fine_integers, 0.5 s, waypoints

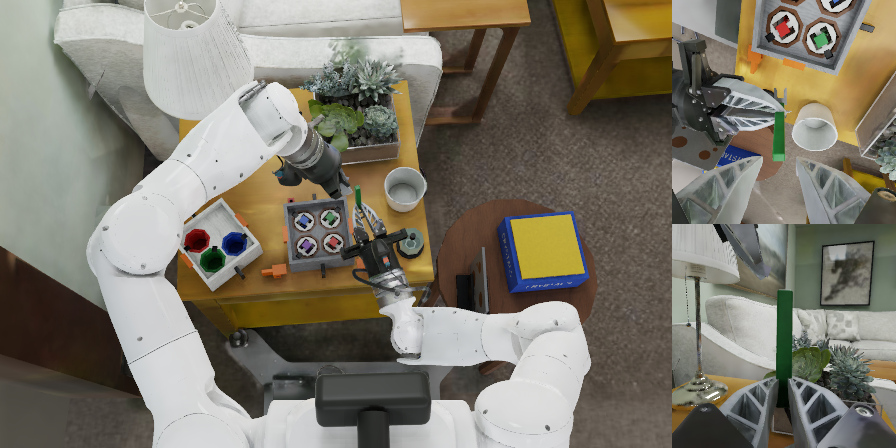R 492 -28 178, 95 30 8, 30 -95 0, 11. L 508 0 279, -3 -45 -89, 94 30 -18, 25. Camera -11 26 1423, 35 0 -94, -4 -100 -1
49158,-2830,17801,-19620,-3044,-21320,1064,50832,-8,27887,16315,23262,-5800,2530

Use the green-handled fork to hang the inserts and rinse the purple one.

49063,-2707,17807,-19590,-3099,-21306,0,50622,-1503,24946,16156,23273,-5881,2562
